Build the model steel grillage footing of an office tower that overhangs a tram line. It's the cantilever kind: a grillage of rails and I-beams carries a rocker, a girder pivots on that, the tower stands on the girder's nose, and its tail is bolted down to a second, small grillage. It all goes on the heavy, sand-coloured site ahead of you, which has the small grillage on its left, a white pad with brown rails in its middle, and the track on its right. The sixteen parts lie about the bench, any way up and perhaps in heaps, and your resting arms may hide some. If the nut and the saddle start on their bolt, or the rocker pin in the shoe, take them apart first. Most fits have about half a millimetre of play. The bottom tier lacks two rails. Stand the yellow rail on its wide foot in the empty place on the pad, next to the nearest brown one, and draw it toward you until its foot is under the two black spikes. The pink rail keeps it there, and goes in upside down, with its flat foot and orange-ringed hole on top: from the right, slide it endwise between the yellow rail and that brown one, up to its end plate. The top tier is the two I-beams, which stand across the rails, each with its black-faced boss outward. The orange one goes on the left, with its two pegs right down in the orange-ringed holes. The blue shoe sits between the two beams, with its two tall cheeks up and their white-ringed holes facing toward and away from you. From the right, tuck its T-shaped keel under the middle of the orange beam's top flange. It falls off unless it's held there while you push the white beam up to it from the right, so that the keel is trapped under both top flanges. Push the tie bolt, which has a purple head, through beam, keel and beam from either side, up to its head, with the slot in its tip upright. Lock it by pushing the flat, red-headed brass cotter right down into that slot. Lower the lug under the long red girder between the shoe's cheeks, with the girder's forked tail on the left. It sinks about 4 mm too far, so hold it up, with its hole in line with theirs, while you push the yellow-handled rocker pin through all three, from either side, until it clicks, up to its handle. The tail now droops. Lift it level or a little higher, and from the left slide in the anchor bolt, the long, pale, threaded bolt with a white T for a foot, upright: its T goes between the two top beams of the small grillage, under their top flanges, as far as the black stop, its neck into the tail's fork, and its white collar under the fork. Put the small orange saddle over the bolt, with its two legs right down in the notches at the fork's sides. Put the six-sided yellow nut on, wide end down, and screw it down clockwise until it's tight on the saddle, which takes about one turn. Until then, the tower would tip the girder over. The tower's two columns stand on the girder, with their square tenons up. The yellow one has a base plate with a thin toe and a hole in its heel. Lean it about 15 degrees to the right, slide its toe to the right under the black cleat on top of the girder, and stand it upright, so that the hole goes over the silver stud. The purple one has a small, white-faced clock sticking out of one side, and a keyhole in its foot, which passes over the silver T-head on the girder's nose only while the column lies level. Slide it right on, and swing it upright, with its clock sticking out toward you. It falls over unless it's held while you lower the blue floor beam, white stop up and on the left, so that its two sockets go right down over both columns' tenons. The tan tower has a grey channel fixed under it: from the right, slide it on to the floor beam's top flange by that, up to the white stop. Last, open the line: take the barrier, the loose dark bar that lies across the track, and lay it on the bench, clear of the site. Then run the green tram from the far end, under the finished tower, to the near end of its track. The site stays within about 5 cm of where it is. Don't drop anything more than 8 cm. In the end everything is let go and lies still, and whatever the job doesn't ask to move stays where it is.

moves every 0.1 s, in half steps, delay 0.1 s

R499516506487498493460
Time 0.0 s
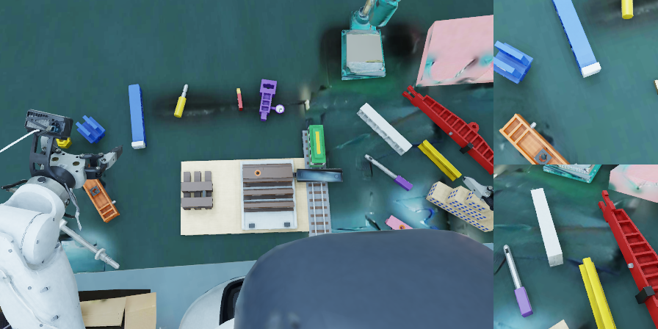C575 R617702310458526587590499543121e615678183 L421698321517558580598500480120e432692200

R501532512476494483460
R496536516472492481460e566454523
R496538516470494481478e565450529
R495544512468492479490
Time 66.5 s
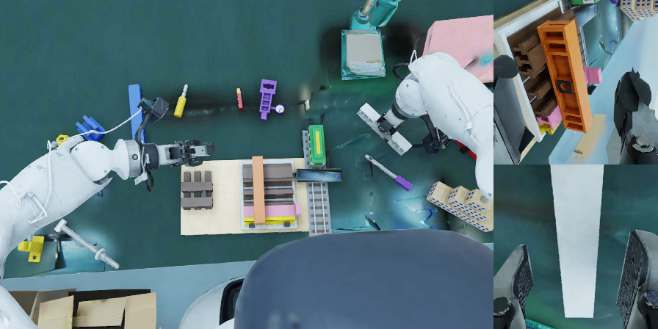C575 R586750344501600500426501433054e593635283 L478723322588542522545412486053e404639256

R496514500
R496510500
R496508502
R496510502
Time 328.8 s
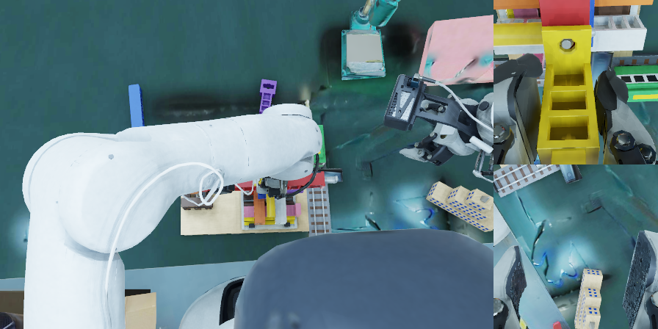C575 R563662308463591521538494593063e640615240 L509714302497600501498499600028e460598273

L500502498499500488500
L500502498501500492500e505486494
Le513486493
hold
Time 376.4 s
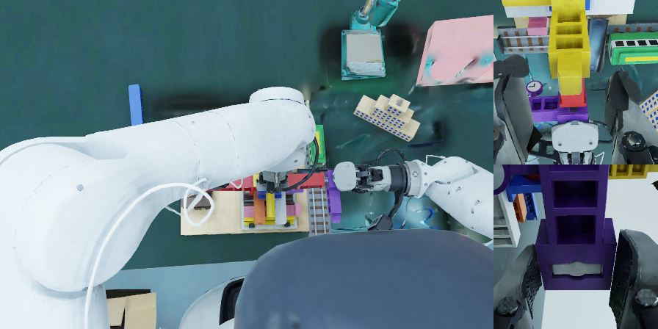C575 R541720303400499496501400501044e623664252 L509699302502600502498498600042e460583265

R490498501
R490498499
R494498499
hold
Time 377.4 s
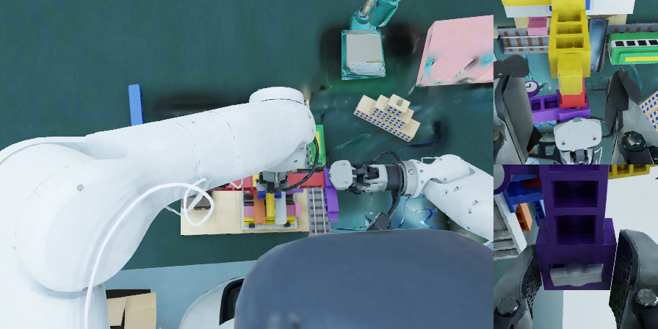C575 R539720303400498497501401516044e623666252 L509699302502600502498498600042e460583265

R498500498468498499490
R500498498468498501490
R500500498466500500490
R500500500466500498490
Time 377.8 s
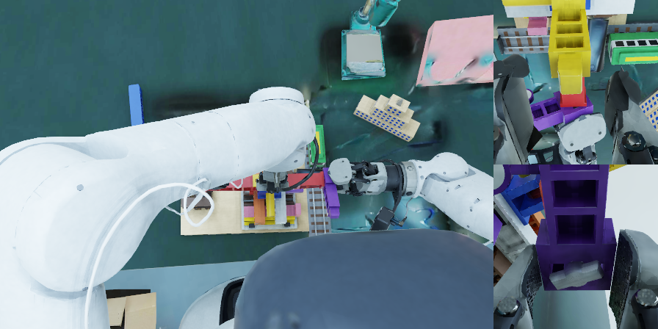C575 R539720303400498497501410544044e623665252 L509699302502600502498498600042e460583265

R500500500466498498490
R500498500466500498490
R500500500468500499490
R500500500468500501490
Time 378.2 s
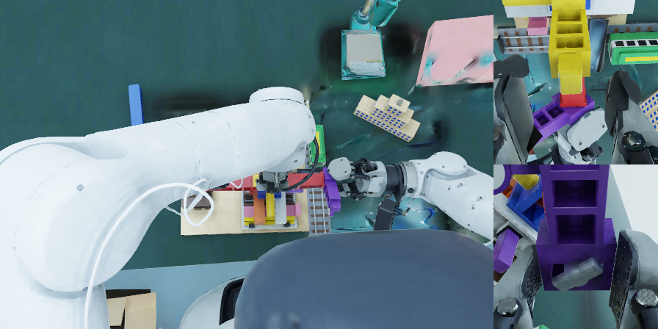C575 R539720303400498497500422563044e623665252 L509699302502600502498498600042e460583265

R500498500466500500490
R500500500466500498490
R500500500466500498490e501506494
R500500500466500498490e501508492
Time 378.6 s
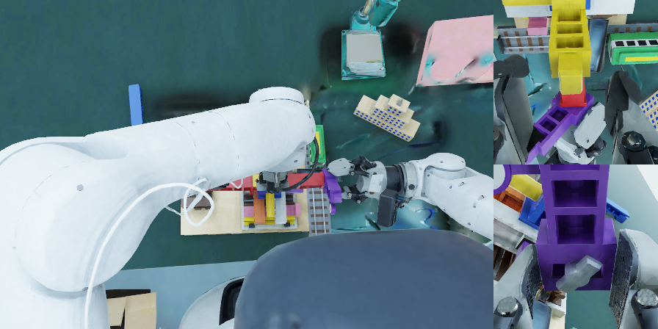C575 R539720303400498498499441581044e623664252 L509699302502600502498498600042e460583265

R500500500468500501490
R500500500468500501490
R500500502466500498490
R500500502466500498490
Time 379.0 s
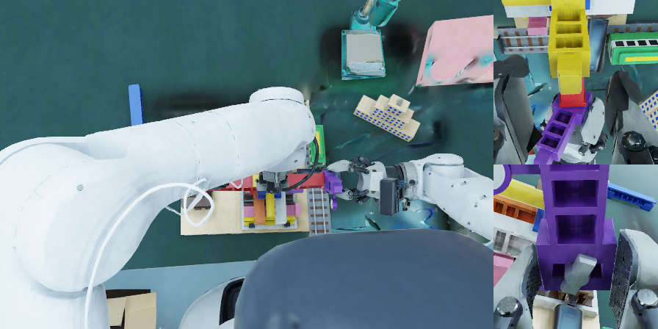C575 R539720303400498498499464593044e623665251 L509699302502600502498498600042e460583265

R500500500466500498490
R500500500466500498490
R500500500466500498490
R500500500466500500490
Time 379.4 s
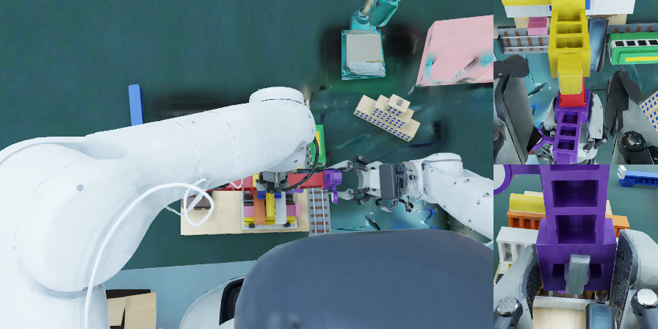C575 R539720303400499498499490599044e624664252 L509699302502600502498498600042e460583265

R500500500482500500490
hold
hold
hold
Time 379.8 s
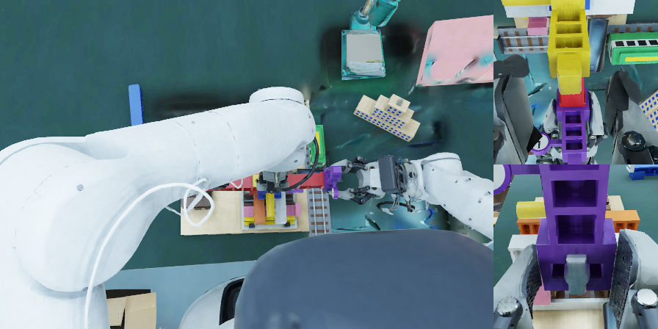C575 R539720302400498499499501600044e624664252 L509699302502600502498498600042e459583266

L476498503491494489524
L451494505482488476524
L435496509479482472515
L439498506477482471500
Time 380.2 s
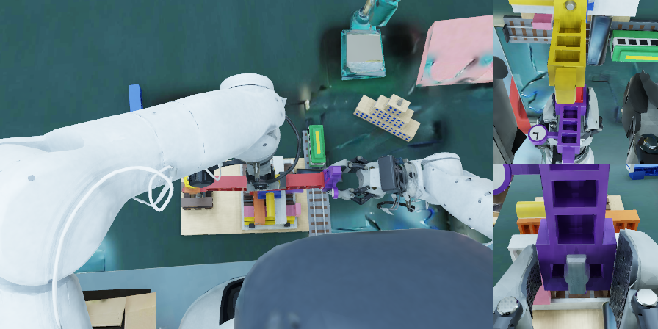C575 R539720303400499499499501600044e624664252 L502698303517598492492509599065e447585266

L441500506479482474500
L443498510481482474500
L447500508479482472500
L449502511479480472500
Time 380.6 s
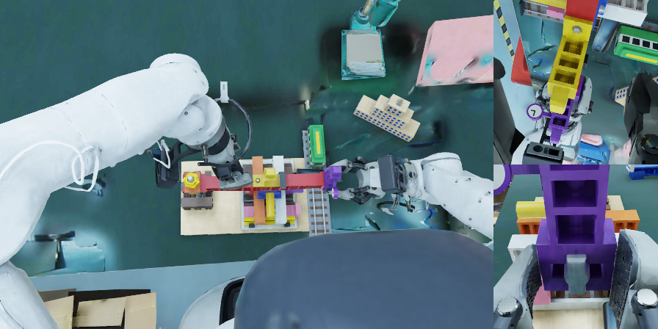C575 R539720303400499499499501600044e624664252 L492697303535592481485525596066e432589266

L451502511479480474500
L453502511481480474500
L453504511481480474500e439558490
L455506511479480474500e441564490
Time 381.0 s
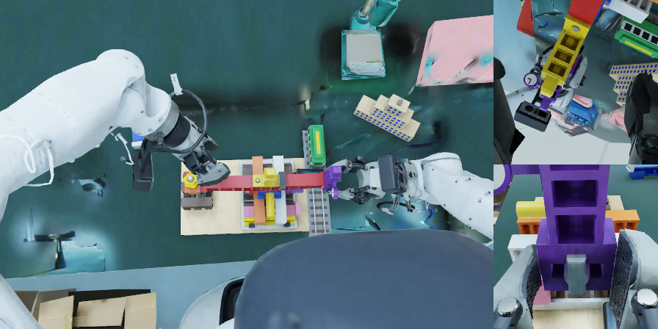C575 R539720303400499499499501600044e624664252 L481697305557577474479545587066e418601264

L461506512481478474500
L461506512480478476500
L463504512481478472500e428626458
L466504515481476472500e450618461
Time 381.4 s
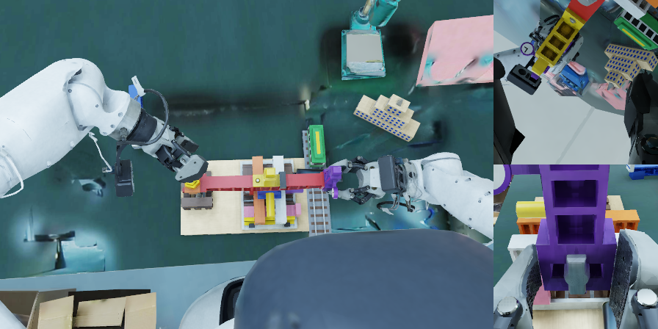C575 R539720303400499499499501600044e624664252 L473697307574562473477561576066e406618259

L468506513479476472500
L468508513479476474500
L467512513480476476500
L465512510480476476500
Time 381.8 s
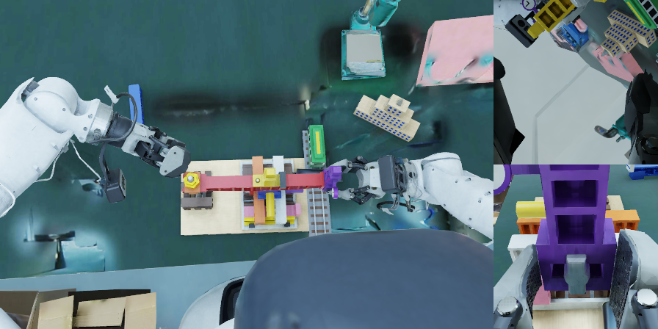C575 R539720303400499499499501600044e624664252 L468697309588542478479576561066e400635253

L467512511480476478500
L467514511480476478500
L469512511478476478500
L471516509478476480500
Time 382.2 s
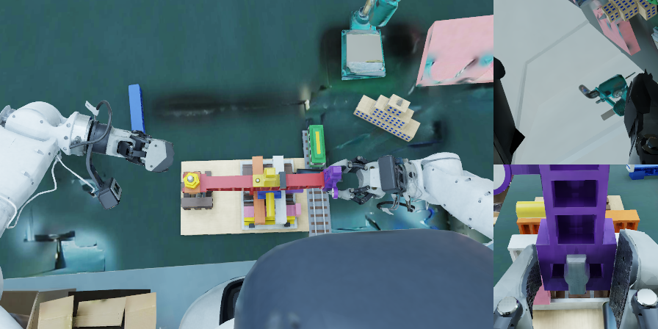C575 R539720303400499499499501600044e624664252 L462698311596525488484586548066e400643250

L473516509478476480500
L473516509478476480500
L475516509478476482500e503542476
L475516509478476482500e501542472
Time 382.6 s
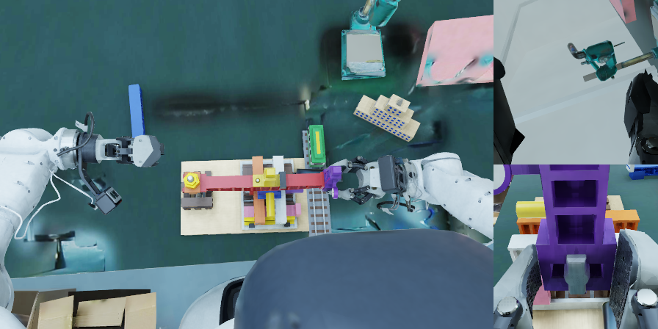C575 R539720303400499499499501600044e624664252 L456701314600508504491595529066e401651247

L475512511480474480500
L475514509478476480500
L475514509478476480500
L475516509478476482500
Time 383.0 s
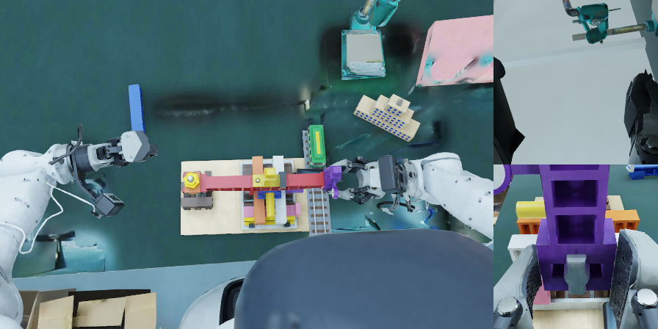C575 R539720303400499499499501600044e624664252 L452702316598495520501599515066e400656242

L485512505487486491500
L488510501489488493500
L487506507485484488500e493514471
L486510503485484488500e493516471
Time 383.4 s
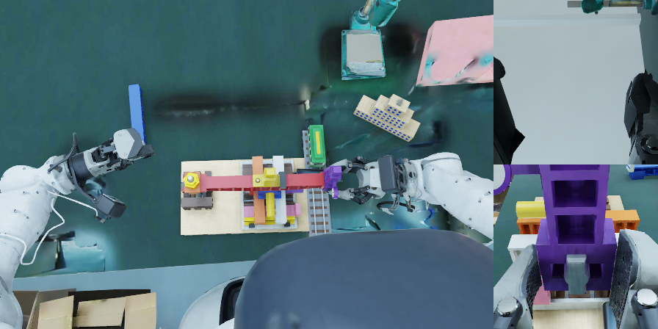C575 R539720303400499499499501600044e624664252 L449704318594490533509600505066e400658239

L492502503493490493500
L492504501492492495500
L489504505491490493500
L490508503489488491500
